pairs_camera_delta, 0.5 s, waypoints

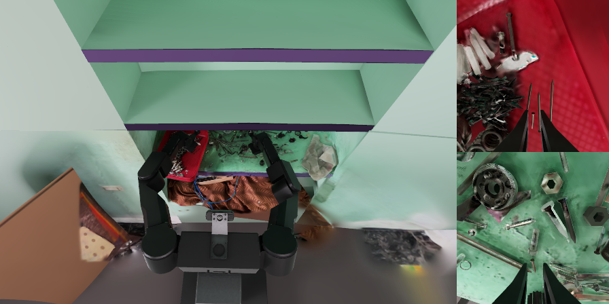R 167 5 1461, -4 47 88, 90 -37 24, 16. L -218 -19 1480, 16 34 93, 79 52 -33, 13. Camera 1258, 0 -54 -84

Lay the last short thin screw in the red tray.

R: position x=+2 y=+8 z=+7 rotation rx=+3.0 ry=+5.1 rz=+8.7 grip=+1 | L: position x=+0 y=+0 z=+0 grip=+1
